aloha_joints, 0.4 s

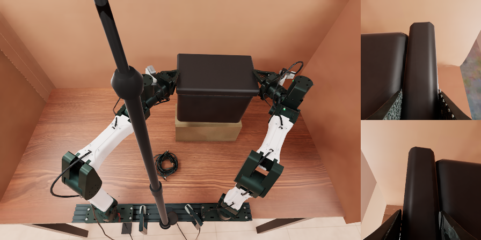R joints -33 92 87 0 -67 78, 433 -353 435, 83 55 -3, 5 -13 -99, 38. L joints -32 92 87 3 7 -83, 430 -42 438, 78 -62 -3, -5 -12 99, 37. Camera -166 -41 1002, 56 -2 -83, -1 -100 1
[-0.565, 1.602, 1.520, 0.052, 0.115, -1.448, 0.41, -0.574, 1.602, 1.523, 0.006, -1.172, 1.360, 0.42]

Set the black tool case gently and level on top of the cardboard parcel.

[-0.577, 1.624, 1.383, 0.154, 0.074, -1.447, 0.00, -0.573, 1.644, 1.415, 0.070, -1.169, 1.327, 0.00]
